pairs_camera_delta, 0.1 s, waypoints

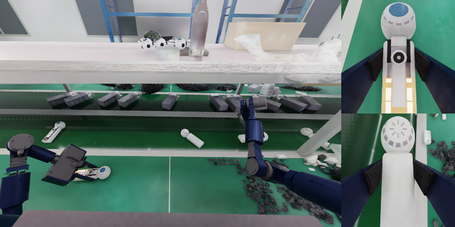R 525 148 730, 56 62 54, 9 60 -79, 50. L -397 310 597, 56 63 54, 7 61 -79, 49. Base. Camera 636, 1 -79 -61

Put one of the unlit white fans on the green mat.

R: position x=-78 y=-24 z=+33 rotation rx=-0.9 ry=-16.9 rz=-11.6 grip=-42 | L: rotation rx=-0.2 ry=+0.3 rz=-0.1 grip=-43 | base forward=+0 left=+0 turn_left=+0.0
